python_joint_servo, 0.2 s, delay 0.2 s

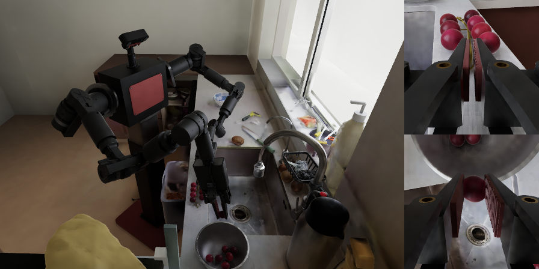R joints -32 64 107 -72 19 118 76, 681 -341 121, 27 1 -96, -90 -34 -25, 20. L joints 24 71 -2 -81 46 20 -122, 467 -173 18, 36 -89 -28, -93 -38 0, 3. Camera 929 -826 824, -46 68 -57, 83 56 0
right.servo_j([-0.558, 1.119, 1.875, -1.252, 0.330, 2.064, 1.324])
right.gripper.move(0.020)
left.servo_j([0.427, 1.242, -0.037, -1.415, 0.805, 0.350, -2.128])
left.gripper.move(0.003)

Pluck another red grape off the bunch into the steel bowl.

right.servo_j([-0.648, 1.153, 1.917, -1.254, 0.285, 1.924, 1.407])
left.gripper.move(0.000)
